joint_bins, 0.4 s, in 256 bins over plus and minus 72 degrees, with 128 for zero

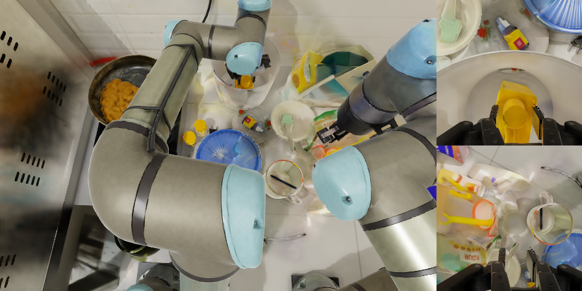R joints -66 -75 -109 -86 88 -3, 406 -204 291, 2 -1 -100, -47 88 -2, 30. L joints -98 -124 -77 -70 89 -24, 676 -9 125, 0 0 -100, -27 96 0, 45. Camera 189 41 841, 32 4 -95, 5 -100 -3

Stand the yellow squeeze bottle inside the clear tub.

128 128 128 128 128 128 88 128 129 130 124 128 128 127
